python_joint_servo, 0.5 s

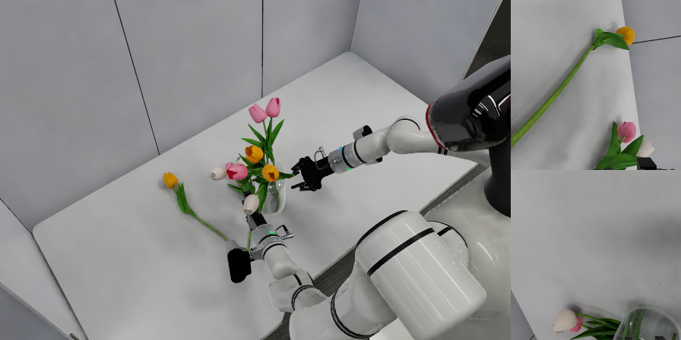R joints 16 129 -107 -70 -156 -39 293, 407 -13 88, 51 44 -74, -86 19 -48, 25. L joints -11 -129 112 35 -15 28 -84, 436 125 70, 88 -27 -39, 36 -15 92, 0. Camera -53 465 1021, 47 -36 -80, -61 -79 0
right.servo_j([0.282, 2.254, -1.866, -1.222, -2.717, -0.681, 5.115])
right.gripper.move(0.025)
left.servo_j([-0.184, -2.257, 1.956, 0.610, -0.268, 0.489, -1.470])
left.gripper.move(0.000)

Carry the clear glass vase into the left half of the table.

right.servo_j([0.441, 2.221, -1.946, -1.084, -2.716, -0.601, 5.288])
left.servo_j([-0.327, -2.259, 2.251, 0.610, -1.129, 0.477, -1.003])
